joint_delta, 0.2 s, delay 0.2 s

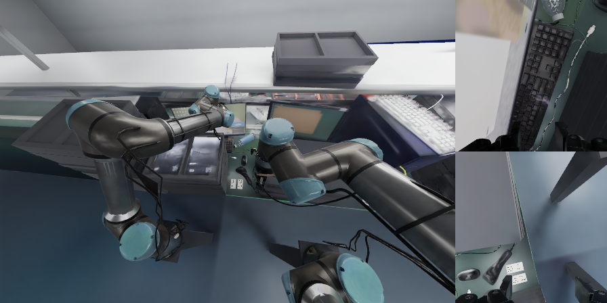R joints 114 -104 120 -106 -90 -53, 285 -78 468, 0 0 -100, -97 23 0, 72. L joints 65 -56 87 -119 -75 -137, 688 260 322, 8 25 -96, -92 -36 -17, 42. Camera 62 -12 1033, 51 14 -85, 13 -99 -9

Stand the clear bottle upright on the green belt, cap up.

R260350569581500342515 L387660424464582268499
